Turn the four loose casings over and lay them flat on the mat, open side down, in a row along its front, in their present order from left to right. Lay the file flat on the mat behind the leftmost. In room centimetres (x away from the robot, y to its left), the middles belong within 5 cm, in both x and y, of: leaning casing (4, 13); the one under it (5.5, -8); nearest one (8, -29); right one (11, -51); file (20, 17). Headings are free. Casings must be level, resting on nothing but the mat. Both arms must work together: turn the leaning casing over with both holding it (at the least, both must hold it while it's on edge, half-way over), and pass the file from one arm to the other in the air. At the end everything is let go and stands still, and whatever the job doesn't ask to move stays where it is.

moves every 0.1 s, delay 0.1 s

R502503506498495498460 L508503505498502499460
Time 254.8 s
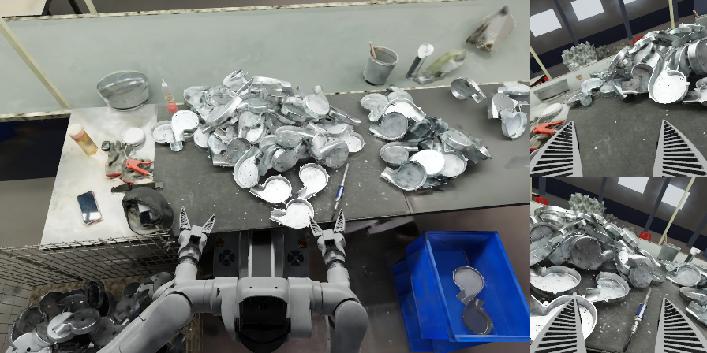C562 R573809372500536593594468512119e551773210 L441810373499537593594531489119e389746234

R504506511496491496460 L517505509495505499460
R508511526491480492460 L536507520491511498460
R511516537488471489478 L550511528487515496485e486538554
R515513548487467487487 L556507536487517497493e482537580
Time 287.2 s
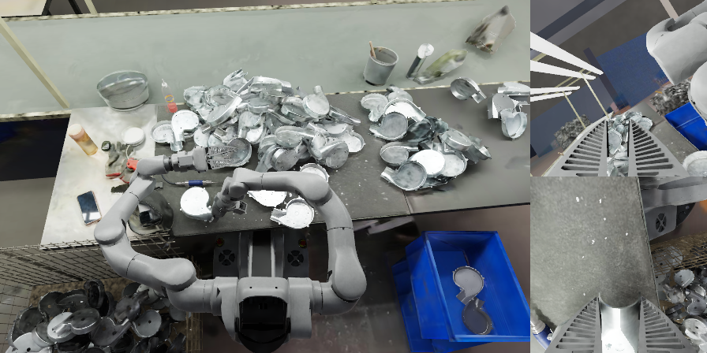C562 R451846380465593505484499401058e553740358 L484758410599493514516551416029e389737326

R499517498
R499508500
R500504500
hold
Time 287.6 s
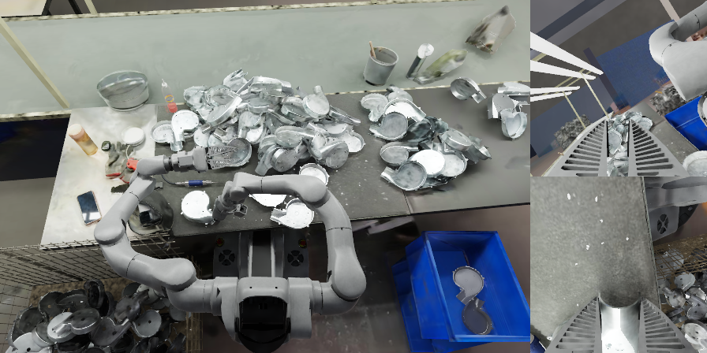C562 R451851380465593504486499401058e553744358 L484758410599493514516551416029e389737326

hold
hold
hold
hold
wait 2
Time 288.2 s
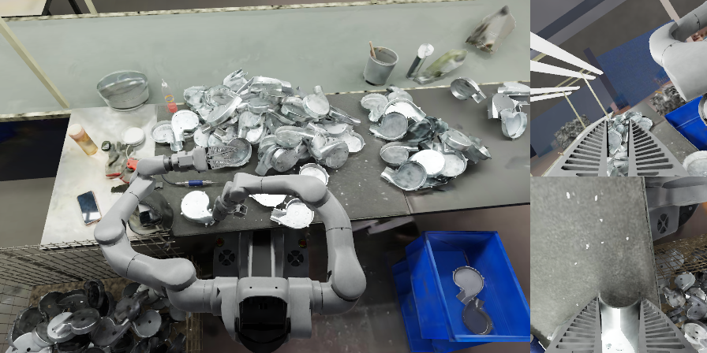C562 R451852380464593504486499401058e553744358 L484758410599493514516551416029e389737326

hold
R500500501500501500525 L501498502497500499540
R500500501500501500525 L502496504494500499540
R502490499500500500523 L505491507488500499534
R504481498500500500505 L507487510483500499515
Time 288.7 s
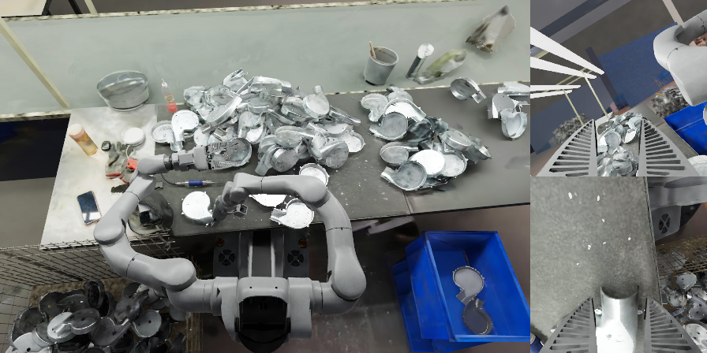C562 R451852380464593505486500401078e554743358 L485757412599493515516545412069e389736326

R514469503500504500500 L508486512481500499508
R525462507500508499500 L508485512480500499500
R540469514500514499500 L508485512480500499500
R549479519500518499500 L508485512480500499500
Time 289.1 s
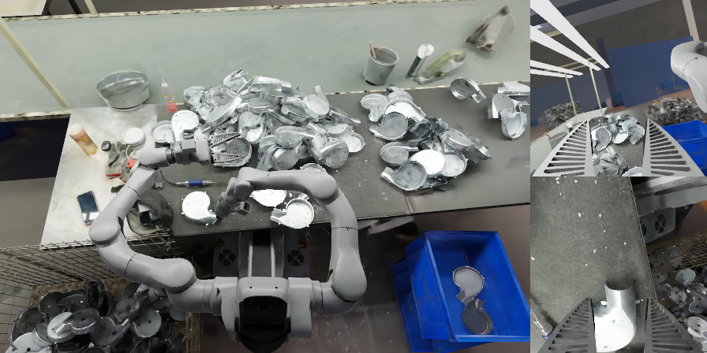C562 R457840381465593507478499403080e561738359 L488751417598495517517520404079e388731325

R557489522500523499500 L508485512480500499500
R558491524500525500500e551506494 L509485513480501499500
R559494525500525500500e550508490 L509485513481501499500
R560497523499526500500 L509484513481500499500e505493508
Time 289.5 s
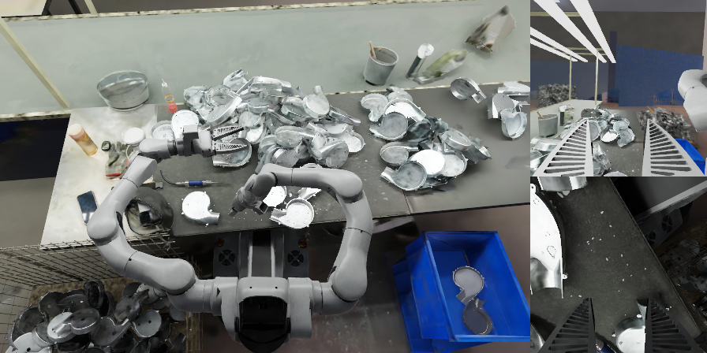C562 R482836390471594519445500416080e581737357 L491744422598498517517488402079e390726326

R560496522499526500500 L510483513480500499500e506493508
R561497523500526499500 L509490513479500499500
R561495524500526499500 L510489514479500499500
R560495523500526500500e535508480 L510484514480500499500
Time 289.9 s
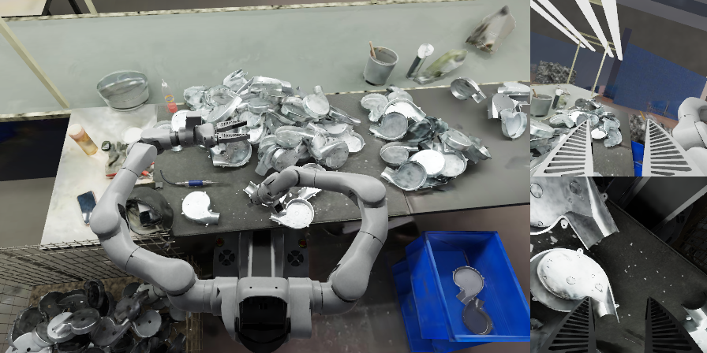C562 R506835399480594527419500441080e597739352 L494737427598501517516460410079e393722331

R560495523500526500500e533509479 L510485514480500499500
R560498520499526500500 L509486514480500499500
R551502519499523500500 L509487513482500500500
R543506518499519500500 L509487512483500500500
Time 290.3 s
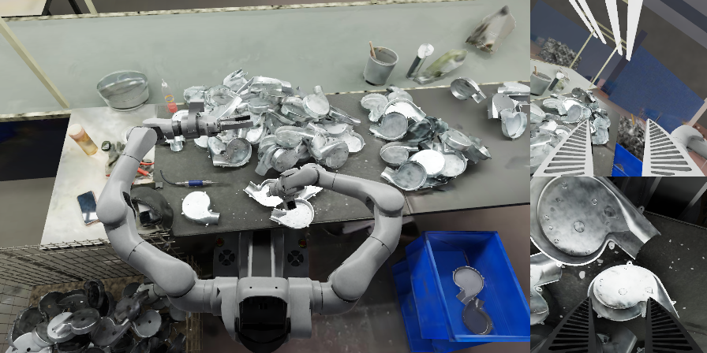C562 R526833407489594532405500468080e607740346 L496732432598503517515439422079e398717336

R527514513499512500500 L508489510486500500500
R515520510499507500500 L507492508489500500500e517495514
R506519506 L505496506493500500500e512499510
R501514504 L504504504495500500500
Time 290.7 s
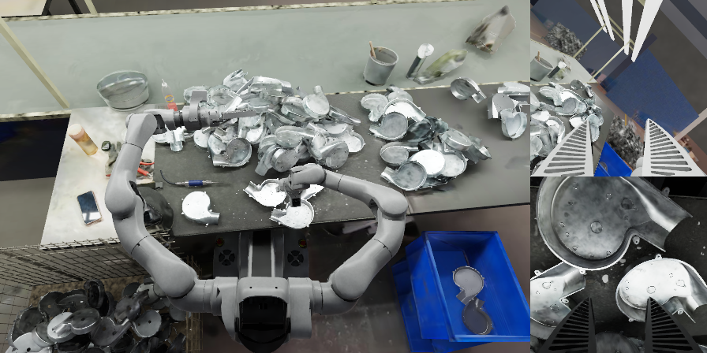C562 R536838412494594533401500484080e610743343 L499726435599505516514426434079e404713341

R499507502 L502506503
R499503500e499496502 L501504502
L501504501
R498497502 L501504500
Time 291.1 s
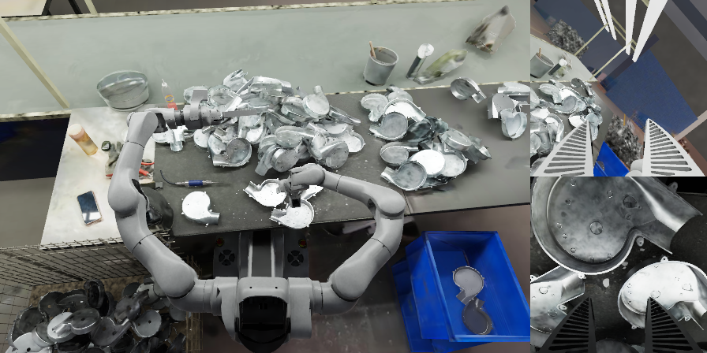C562 R536842413495594532401500484080e609743343 L499726436599505516514424436079e406713343

R497498500 L501503500
R498499499 L500502501
hold
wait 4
R499504501500500500460
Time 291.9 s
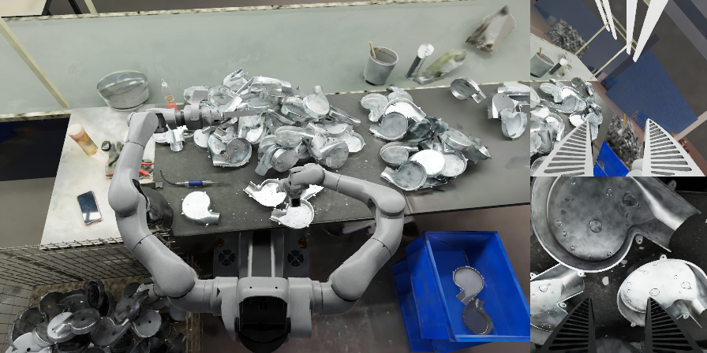C562 R536841413495594533401500484080e609743344 L499727436599505516514424437079e406713343

R499508503500500500460
R500511504500500500467
R501512504500500500493
R501512503
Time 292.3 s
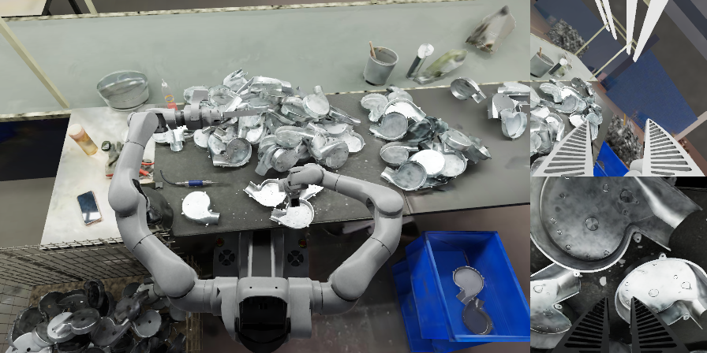C562 R535844414494594532401499484030e608744344 L499727436599505516514424437079e406713343

R502512503
R502511504
R502510503
R501508502
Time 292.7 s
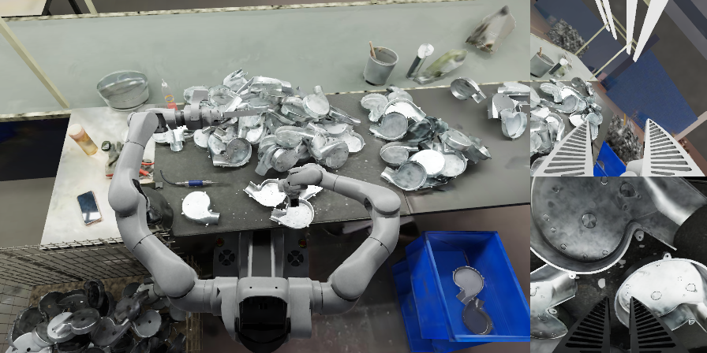C562 R535847415494594532401499484030e607746345 L499727436599505516514424437079e406713343

R501508502
R502507503
R502508503
R502507502
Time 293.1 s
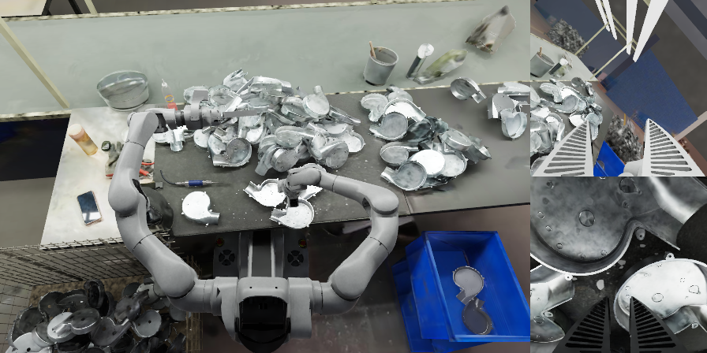C562 R534849416494594532401499484030e607746345 L499727436599505516514424437079e406713343

R502505501
R502503501
R502502501
R503502501
R503502501
R502502500
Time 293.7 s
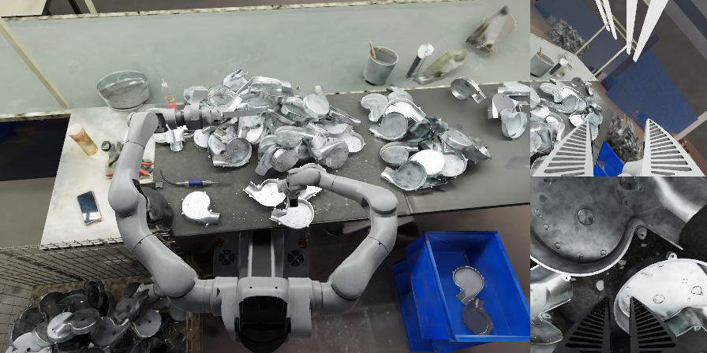C562 R534850416494594532401499484030e606747345 L499727436599505516514424437079e406713343

hold
hold
hold
hold
R501500500500499500470 L499502499
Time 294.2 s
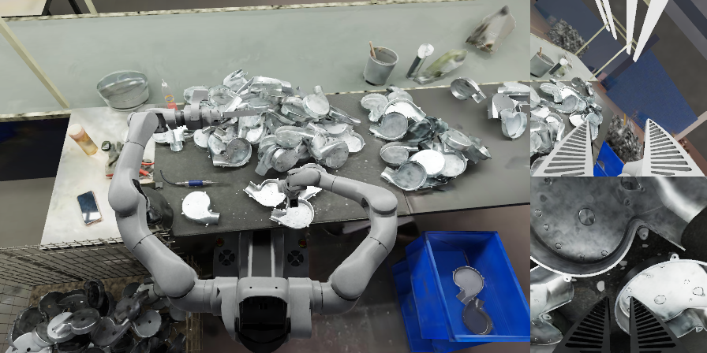C562 R535850416494594532401499484030e606747345 L499727436599505516514424437079e406713342

R500500500500499500470 L498503497
R500500500500500499488 L495506495
R500500499500500499491 L493508494
R500491499499500500491 L492508493
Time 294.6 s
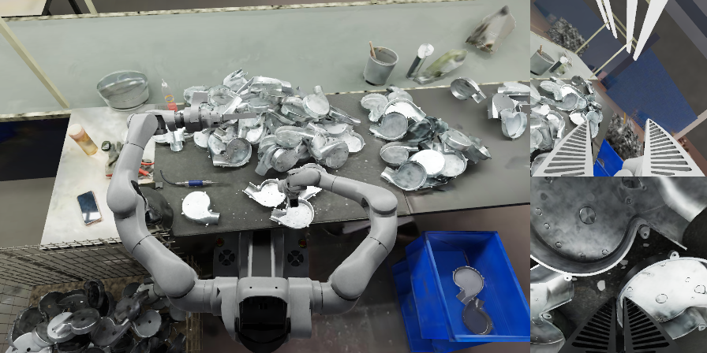C562 R535850417494594533401500483009e607746345 L498730434599506515515424437079e404714341

R500481499499500500491 L491508493
R494465501499500507491 L491508493
R486454502499500515491 L491508493
R483453502497501523491 L491507493
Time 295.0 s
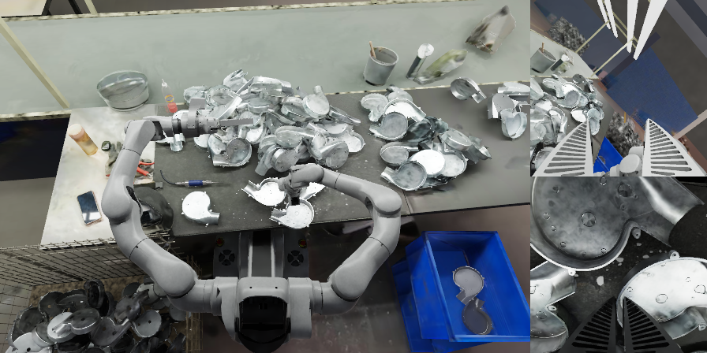C562 R532840415485594530402490483009e610744342 L495734430599506515515424437079e400716338

R480457500496502528491 L492507492
R480460500495502531491 L492507492
R479463499494502532491e518514477 L491508493
R479465498493502532491e513519480 L491508493
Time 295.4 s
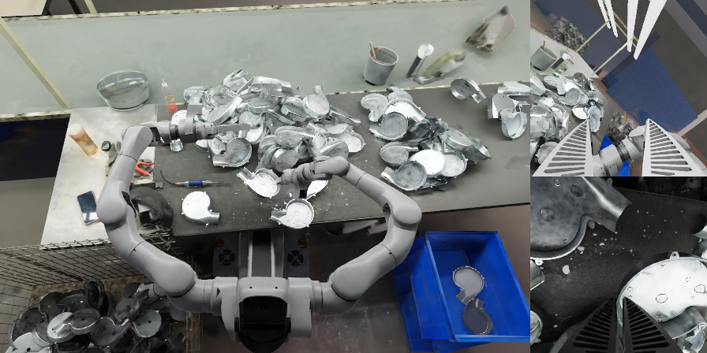C562 R522822416448581525415449486009e619744334 L492738427599506516515424437079e396718334

R479469494493502532491 L491509492
R479469494493501533491 L491510492
R478466497493501533491 L491510492
R479468498493501532491 L492510492
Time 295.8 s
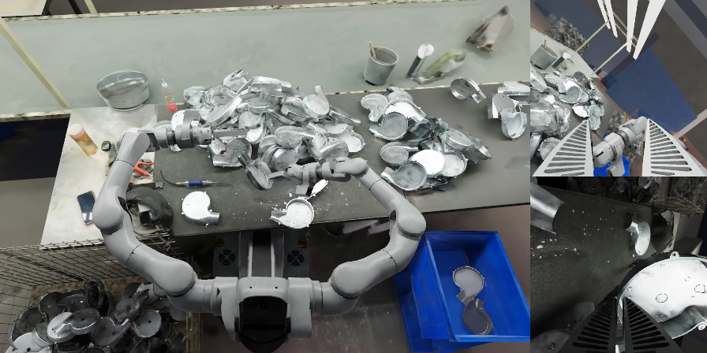C562 R514810414419555520442419493009e621750329 L490741424599506516514424437079e394720332

R476467497494501532491 L492511492
R477469496494501530491 L492510493
R478472496494501528491 L492509493
R482477496496500523491e486529501 L493507495
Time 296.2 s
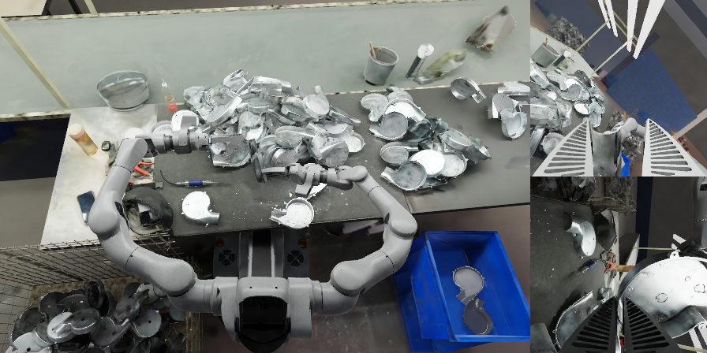C562 R505797413403517519482402501009e618759329 L487745421599506516514424437079e391721329

R484481497497500518491e486526501 L494506496
R489491496497500512491 L496504497e497507496
R492494497498500508491 L498502498e498507497
R495493499499500504491 L499506499
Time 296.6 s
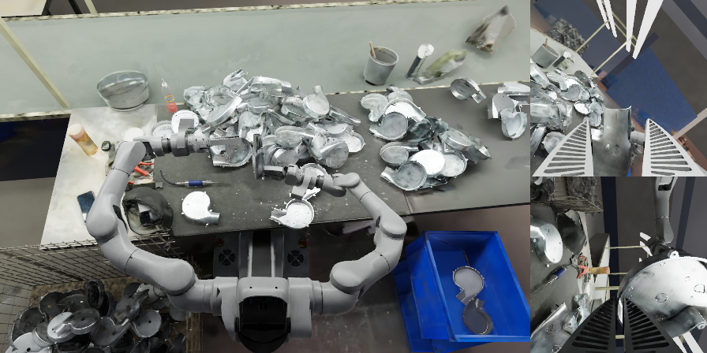C562 R500790412402495520506400505009e614767329 L486746419599505516514424436079e390723327

R497495500 L499504500
R499495501
R499495502
R499495502
